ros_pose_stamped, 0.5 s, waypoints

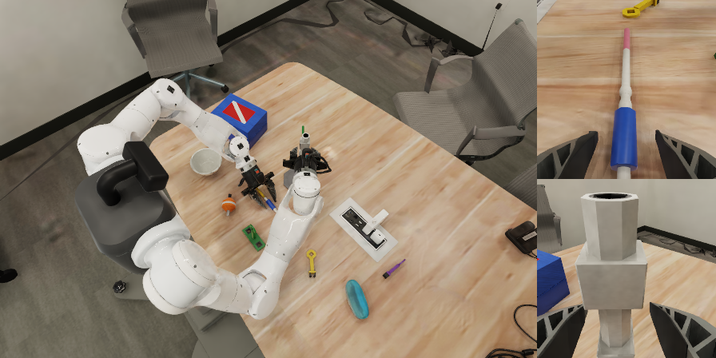R 549 10 217, 62 71 -35, 75 -66 0, 51. L 387 3 14, 1 -80 -60, -100 -1 0, 45. Camera 44 -447 1146, 31 41 -86, 79 -61 0
right_pose: {position: {x: 0.5490, y: 0.0104, z: 0.2168}, orientation: {x: -0.747, y: -0.340, z: -0.520, w: 0.238}}
right_gripper: {position: 0.0507}
left_pose: {position: {x: 0.3869, y: 0.0033, z: 0.0144}, orientation: {x: 0.636, y: -0.628, z: 0.317, w: 0.317}}
left_gripper: {position: 0.0452}

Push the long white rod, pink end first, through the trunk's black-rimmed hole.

right_pose: {position: {x: 0.5490, y: 0.0115, z: 0.2176}, orientation: {x: -0.746, y: -0.340, z: -0.522, w: 0.237}}
right_gripper: {position: 0.0000}
left_pose: {position: {x: 0.3860, y: -0.0011, z: 0.0104}, orientation: {x: 0.638, y: -0.624, z: 0.325, w: 0.314}}
left_gripper: {position: 0.0449}
